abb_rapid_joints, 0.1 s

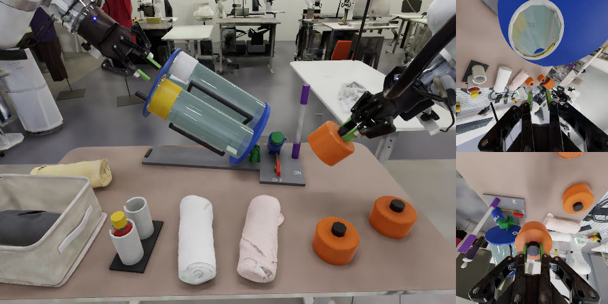R joints 4 -29 -9 -139 37 114 73, 437 -321 255, 16 60 -78, -99 6 -15, 30. L joints -4 -7 -4 -104 -46 103 -39, 531 152 381, 3 -70 -71, 63 -54 56, 34. Camera -94 -39 568, 82 1 -57, 0 -100 -2
T_ROB_R: MoveAbsJ [3.7,-28.8,-9.0,-139.0,36.8,114.0,72.9], vmax, fine, tool0;
T_ROB_R: g_MoveTo 30.5;
T_ROB_L: MoveAbsJ [-3.5,-6.6,-4.2,-104.2,-45.9,103.2,-38.6], vmax, fine, tool0;
T_ROB_L: g_MoveTo 34.3;

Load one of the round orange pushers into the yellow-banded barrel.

T_ROB_R: MoveAbsJ [5.0,-30.5,-9.4,-140.9,40.9,114.9,71.6], vmax, fine, tool0;
T_ROB_R: g_MoveTo 0.0;
T_ROB_L: MoveAbsJ [-3.6,-7.4,-3.8,-106.1,-48.9,102.6,-36.1], vmax, fine, tool0;
T_ROB_L: g_MoveTo 34.9;
